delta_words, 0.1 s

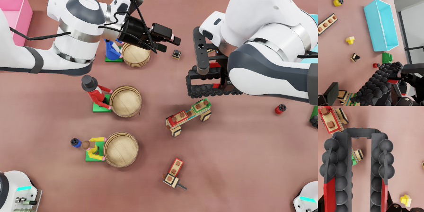R 175 658 354, 1 100 4, -8 -4 100, 73. L 27 630 446, 86 51 -2, 48 -82 -29, 77. Camera 896, -2 93 36, 100 2 0

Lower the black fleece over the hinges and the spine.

R left 41 up 25 near 33 tipnear 2 ccw 10 tipleft 1 close 41 L right 0 tipaway 0 close 1
